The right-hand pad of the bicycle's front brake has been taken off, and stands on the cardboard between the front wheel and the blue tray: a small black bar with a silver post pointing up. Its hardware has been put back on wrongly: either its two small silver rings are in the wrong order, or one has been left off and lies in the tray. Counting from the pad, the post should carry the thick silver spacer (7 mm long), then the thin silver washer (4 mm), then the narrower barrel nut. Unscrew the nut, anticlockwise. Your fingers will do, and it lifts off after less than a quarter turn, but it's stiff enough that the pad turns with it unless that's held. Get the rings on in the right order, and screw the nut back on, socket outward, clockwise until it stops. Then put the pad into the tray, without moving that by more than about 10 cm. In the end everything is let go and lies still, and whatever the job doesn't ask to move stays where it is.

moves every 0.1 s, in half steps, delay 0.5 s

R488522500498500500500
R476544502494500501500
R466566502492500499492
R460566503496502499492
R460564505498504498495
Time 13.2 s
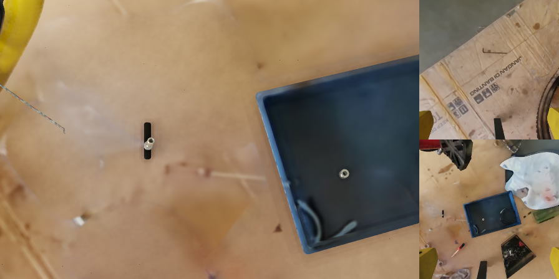C570 R625656333496590543600502505094 L376655322499590543600501501094

R475538508502506500500
R475538510504508499494
R471546511502508500494
R461564507498506498500
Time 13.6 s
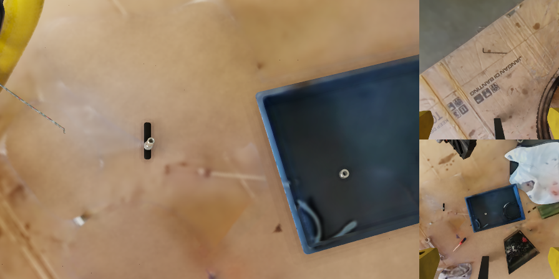C570 R622664332495593538600503506091 L376655322499590543600501501094

R473546507
R475546510500506500494
R472552513500506500494
R463568510496504499500
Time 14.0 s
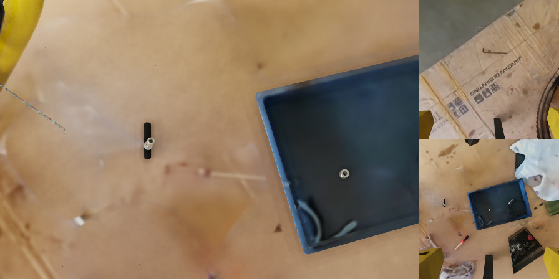C570 R615675333495594533600503507083 L376655322499590543600501501094

R471554509496504499500
R471554511496506499494
R470558513498508500494
R461572509494506499500
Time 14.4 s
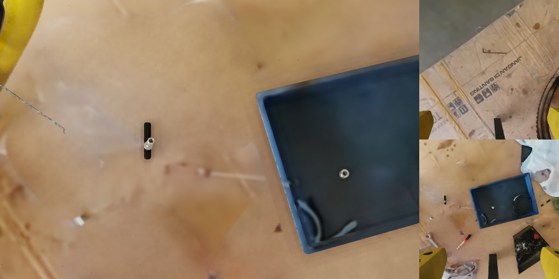C570 R610685332495595530600503506077 L376655322499590543600501501094

R471558507496506499500
R471556511496506499494
R469558511498506500494
R463574508494504499500
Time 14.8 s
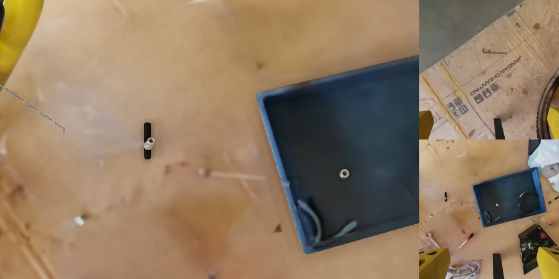C570 R604695333496596527600503506071 L376655322499590543600501501094

R470558505494504499500
R471556507496506499494
R467558510498506500494
R463574506494504499500
